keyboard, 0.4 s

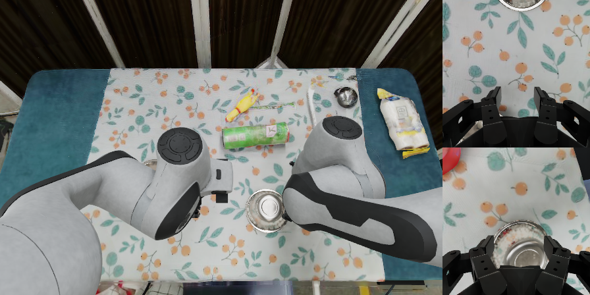R 191 770 165, -8 97 -22, -47 -23 -85, 66. L -64 724 176, 0 100 0, 0 0 -100, 45. Camera 850, 0 92 40, 100 0 0

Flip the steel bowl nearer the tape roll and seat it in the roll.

R> d8 w24 i3 q15 j4 x1 L> d10 f8 w1 x1
